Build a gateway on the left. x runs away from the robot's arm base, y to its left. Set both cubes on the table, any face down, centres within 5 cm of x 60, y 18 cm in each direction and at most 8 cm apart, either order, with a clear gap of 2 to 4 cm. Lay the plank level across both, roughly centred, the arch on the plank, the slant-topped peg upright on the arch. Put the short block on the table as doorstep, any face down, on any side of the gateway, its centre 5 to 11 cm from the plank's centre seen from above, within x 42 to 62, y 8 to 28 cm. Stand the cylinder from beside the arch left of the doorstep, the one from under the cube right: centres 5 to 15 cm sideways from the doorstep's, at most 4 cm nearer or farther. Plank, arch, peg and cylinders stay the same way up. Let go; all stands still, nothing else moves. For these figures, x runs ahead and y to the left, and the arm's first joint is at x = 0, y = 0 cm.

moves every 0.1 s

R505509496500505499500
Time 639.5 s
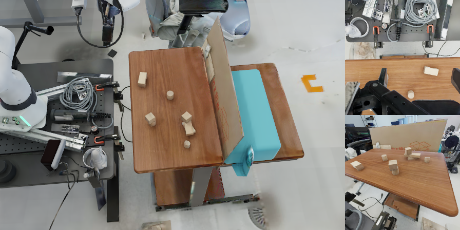C559 R451706449479598495494504600087e347635436

R510518492499510498500
R520536484499521495500
R528551477498529494500
R532563472498535493500
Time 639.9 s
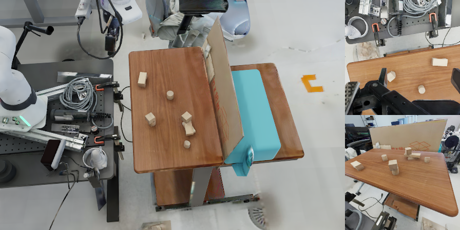C559 R456715444482598496513506599087e350634436

R534570470499538493500
R535573471499539492500
R534574473499539492500
R533575475499538492500
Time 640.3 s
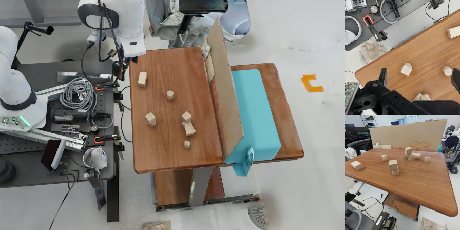C559 R467737435490599499548506587087e359634436

R532575477499537492500
R530576478499535493500
R528577479500533494500
R523571482500526495500
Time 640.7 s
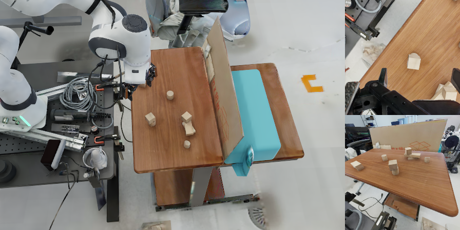C559 R475760428497600501575502566087e373636434

R520566485499521496500
R514551490499514497500
R510539493499509498500
R506522494499505498500
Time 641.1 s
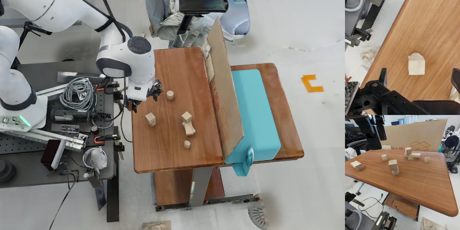C559 R478777426499600501583500556087e385639432

R505509494499504499500
R504501495499503499500
R504497495498502499500
R504497495
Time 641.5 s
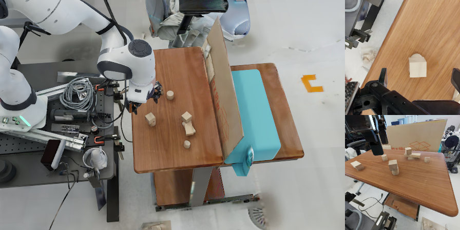C559 R478779426498600501584501555087e387640431

R504497495
R503497496
R502498497
R501499498
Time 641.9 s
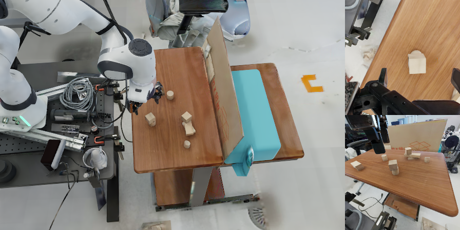C559 R479778425499600500584501554087e387640431

hold
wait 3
R503508499500497500500
R507516497501495500500
R509529496501493500500
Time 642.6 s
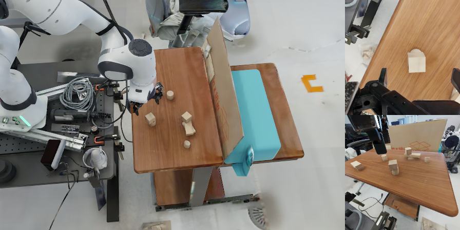C559 R480779425500600500584500555087e389641431

R510541495501492500500
R508541496501493500500
R506538497501495501500
R504528498500496501500
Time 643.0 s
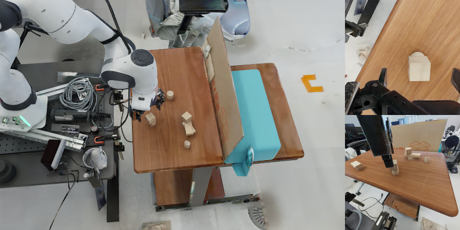C559 R481789424500600500582500558087e396644430

R503519499500497501500
R503511499500497500500
R503506500
R502504500
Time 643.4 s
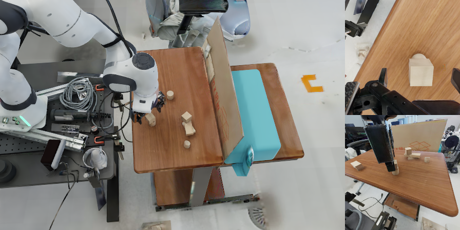C559 R481792423500600500581500558087e398646429

R502504500
R502504500501498500460
R501504500501498500460
R501503500501498500460
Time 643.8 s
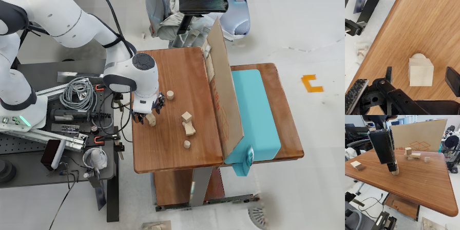C559 R482793423500600500580500560070e399646429

R501502500501499501460
R501501501501500500460
R500500501501501500460
R499499502501501500460
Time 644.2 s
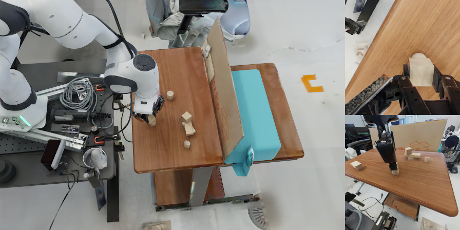C559 R482794423500600500580500560032e400646429

R499499502500501500466
R499499501500500500469
R499499501500500500469
R499499501500500500469
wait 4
R500489504500501500490
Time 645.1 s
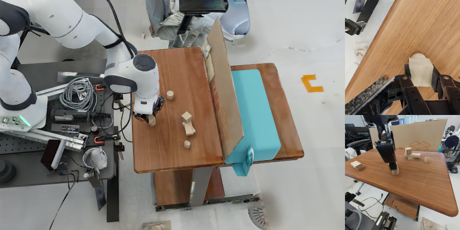C559 R482793423500600500580500560031e399646429

R501479507
R508473528500507500490
R512470547500512501490
R517476568500518502490
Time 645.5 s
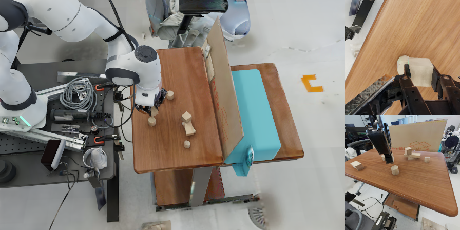C559 R486788431502600501583498556030e398645432

R520484579500520502490
R522493583500522503490
R524501581500523503490
R527509578499523503490
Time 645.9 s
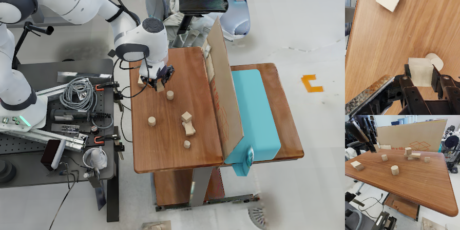C559 R492784458503600502592497539030e399646440

R529515577499523503490
R531521576499523503490
R532524575498523503490
R529529565498521503490
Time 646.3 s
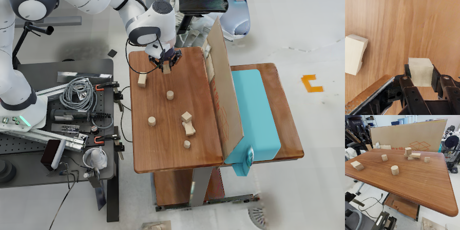C559 R498788483502600503598497519030e407653448

R527532554497518503490
R521532533497514503490
R516531516497510503490
R512525503497506502490
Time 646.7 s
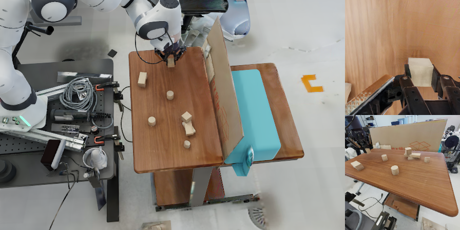C559 R503796496501600502600499508030e414661455

R508518496497505502490
R506512495498504501490
R504508496498503501490
R503507497498503500490
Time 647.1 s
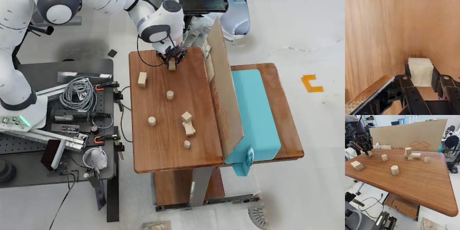C559 R504800495500600502600500506030e417664456

R502507498498503500490
R503506498498503500490
R503505498
R504503498
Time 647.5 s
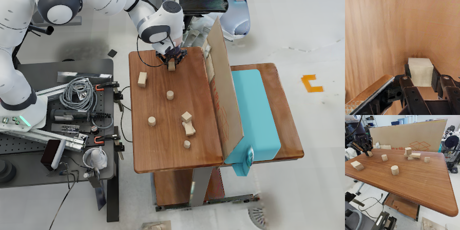C559 R503801495500600502600500506030e417665456

R504503498
R504503498
R504503498
R503503498
R503502498
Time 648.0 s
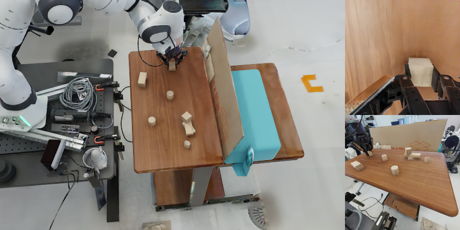C559 R504801495500600501600500504030e417665457

R502502498
R501502498
R500502498
R499502498
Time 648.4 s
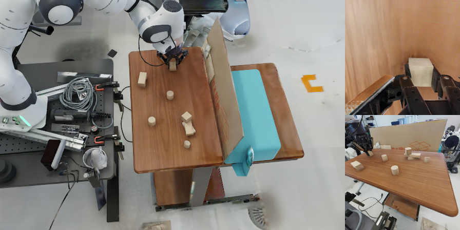C559 R505801495501600500600499504030e417665457

R498502498
R498502498
R498502498500499501540
R498502498500499501540
R499492497500499501540
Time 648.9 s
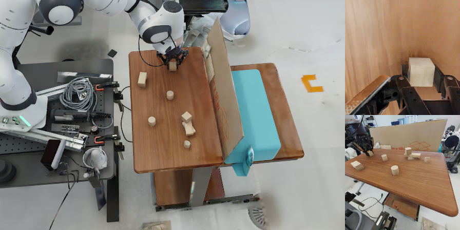C559 R504802494500600500600500504043e417665457

R499480497500499501540
R504465481501494500540
R506455463501489500530
R508452441501483500520
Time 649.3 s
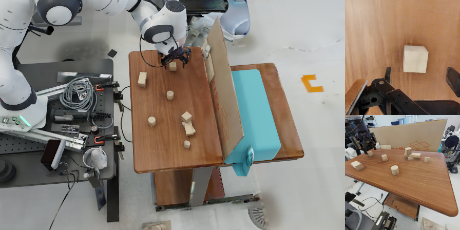C559 R507797489500600499600500508081e417664454

R507453427501480500511
R504460421501478501500
R501466421501476501500
R500471424502475501500
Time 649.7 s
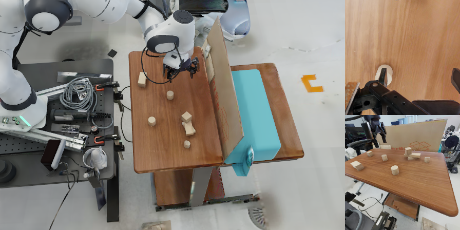C559 R514788464500600498596500528087e415659444

R500474426502475500500
R501477428502475500500
R501479429502475501500
R502482437502477501500
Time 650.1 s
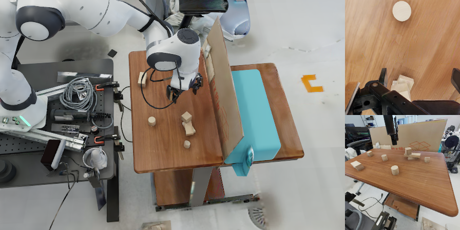C559 R516785438500600498587501548087e415658435

R504485445502479500500
R504490463502483500500
R503496477502486500500
R502498492502490500500
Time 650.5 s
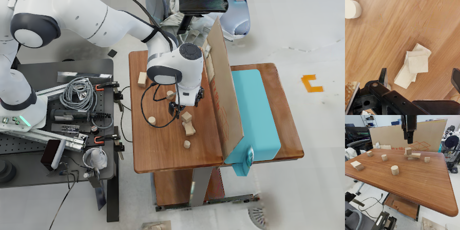C559 R518784424500600498580501560087e415658430

R501498501502493500500
R501496505502495500500
R501494506502496500500
R501493505502497499500
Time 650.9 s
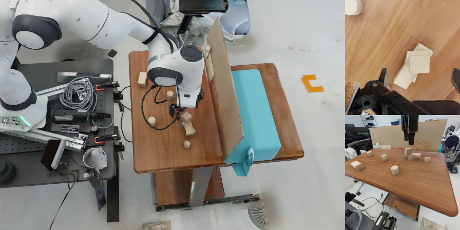C559 R518785424499600499578501562087e415659429

R501493504502497499500
R500494503
R499494502
R498495501
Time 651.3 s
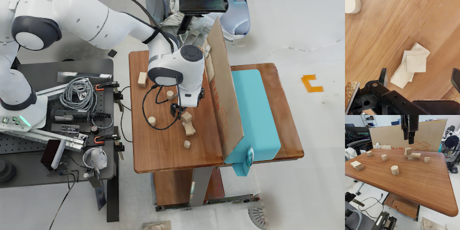C559 R519784424500600500577500564087e415659428

R497496501
R497497501
R497498502
R497499502
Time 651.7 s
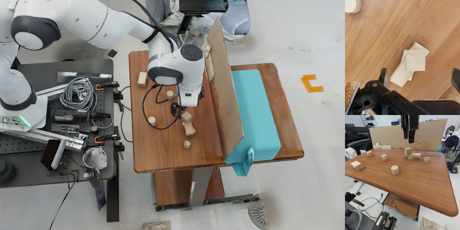C559 R519783424500600500576500564087e415658428

R497500501
R497500501
R497501501
R498500501
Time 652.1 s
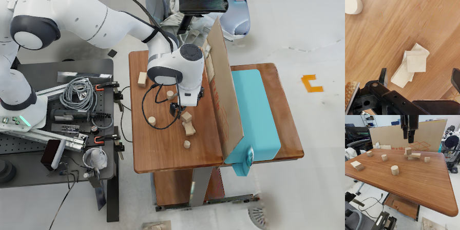C559 R518783424500600500576500564087e415658428

hold
hold
hold
hold
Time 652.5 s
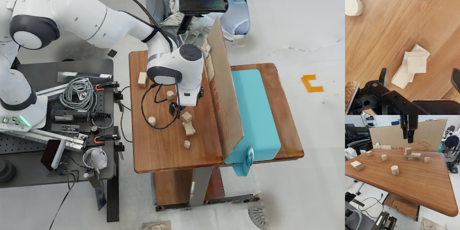C559 R518783425500600500577500564087e414658428

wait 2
R503511499500496500500
R504521499500493500500
R505529499500493500500
R507535499500494499500
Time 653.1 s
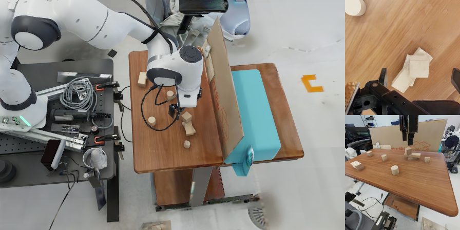C559 R516786425498600501574501568087e415659428

R508532499500496499500
R507527498499497498500
R508518498
R509511497
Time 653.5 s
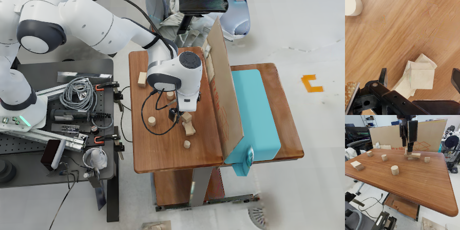C559 R516792425498600501572501569087e418662428

R508508497499499498460
R508506497499499498460
R508506497499499498460
R508507497499499498460
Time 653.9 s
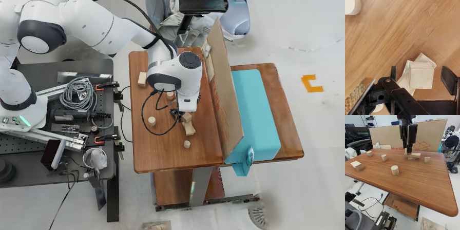C559 R517792425499600501572500569059e418662428

R507507497499499499460
R506506497499499499460
R505504497499499500460
R504501497499500500466
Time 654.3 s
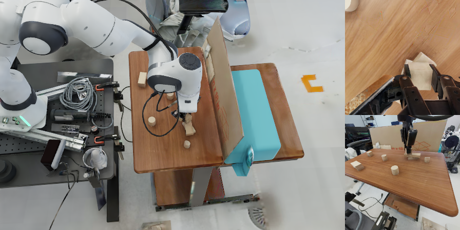C559 R518794425500600501572500570031e419663428

R503501498499500500468
R502501499499500500468
R501501499500500500468
hold
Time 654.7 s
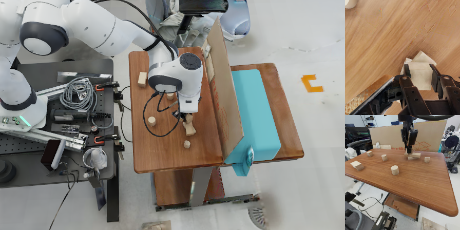C559 R518794425500600500571500570031e419663428

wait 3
R499490503500501501490
R498480505500502501490
R493474526500510501490
R486469548500518501490
R478472571500525502490
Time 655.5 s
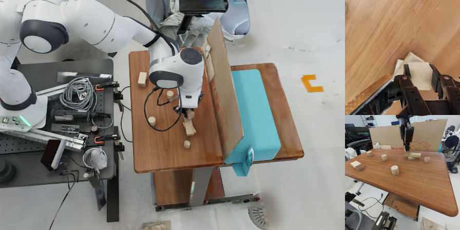C559 R520790431502600500578499563031e418662430

R470477584500529502490
R466487587500532502490
R465494584501534502490
R466502579501534502490
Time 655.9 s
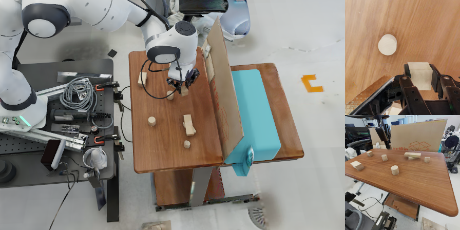C559 R514789458500600499593500538031e416659441

R469507576501534501490
R475513563501530500490
R480519552501525499490
R487521532501518499490
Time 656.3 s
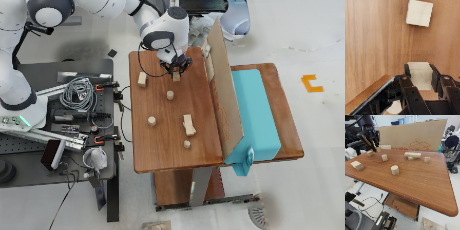C559 R507794478500600499599501513031e415660450

R492522516502512500490
R495516505502508500490
R497511501502506500490
R498505501502505499490
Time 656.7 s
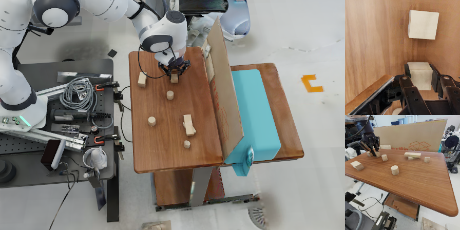C559 R506801479499600499600501507031e417663452

R498502504502504499490
R496502504502504500490
R495503504502504500490
R495503504502503500490
R495503504501503500490
R495503504501503500490
R495503504501503500490
R495503504501503500490
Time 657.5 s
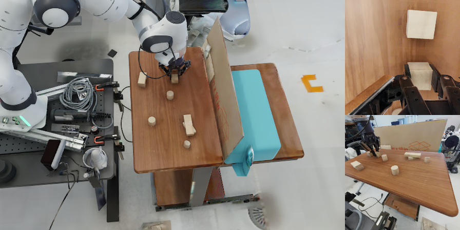C559 R507801479500600499600500506031e417663452

R495503504501503500490
R495503503
R495503503
R495503503
R494500506
R494497509
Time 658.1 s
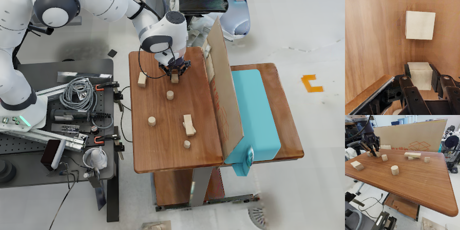C559 R507801480500600499600500505031e417663453

R494500509
R494502508
R495502506
R495502504
